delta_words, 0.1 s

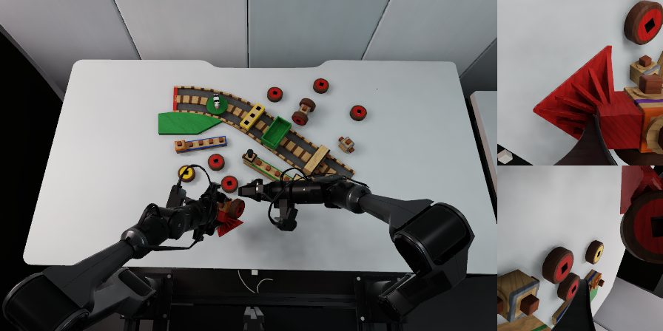R 4 830 249, -84 53 13, -55 -83 -12, 74. L -72 834 207, 46 85 26, 32 -43 85, 58. Camera 954, 0 93 37, 100 0 0

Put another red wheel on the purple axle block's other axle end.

R right 30 up 1 away 88 tipnear 9 cw 24 tipleft 1 close 7 L right 2 near 2 tipaway 1 cw 5 tipleft 1 close 16
